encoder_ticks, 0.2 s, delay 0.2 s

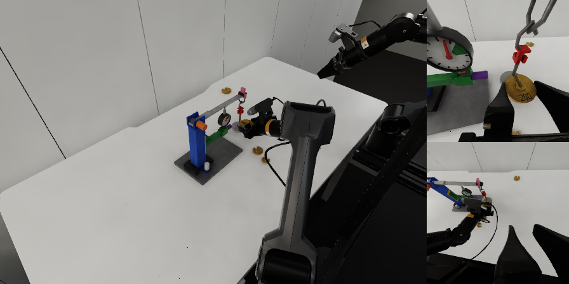R joints 11 46 -41 0 49 5, 230 -256 281, 64 15 -76, 12 -99 -9, 36. L joints -62 139 -85 -81 -44 44, 385 -99 70, 86 -13 -49, -13 -99 2, 58. Camera -30 517 686, 50 -52 -69, -72 -69 0
2176,2568,1578,2053,2607,2107,36,1341,3628,1086,1123,1546,2550,58

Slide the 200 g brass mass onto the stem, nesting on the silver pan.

2176,2568,1578,2053,2607,2107,36,1380,3657,1036,1126,1584,2590,17
